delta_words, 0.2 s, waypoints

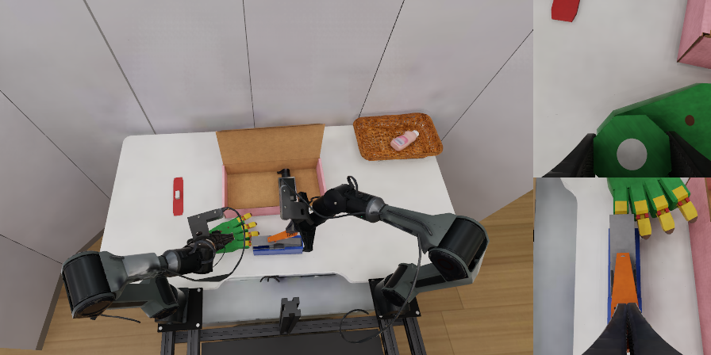R 46 878 316, -49 87 -2, -5 0 100, 0. L -203 947 309, -15 87 47, 95 -1 31, 46. Camera 1051, -2 88 48, 100 2 0

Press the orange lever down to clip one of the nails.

R down 1 near 1 tipaway 0 L right 9 up 3 away 2 tipaway 1 ccw 1 close 45
